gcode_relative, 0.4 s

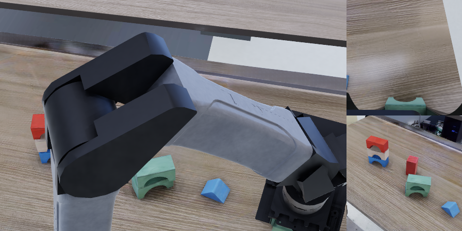R 186 -275 34, 44 -8 -89, -16 -99 1, 57. Camera -249 -186 764, 64 13 -76, 20 -98 0

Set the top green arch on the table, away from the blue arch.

G91 G1 X0.8 Y0.3 Z1.2 A0.1 B0.0 C0.1 S46.7
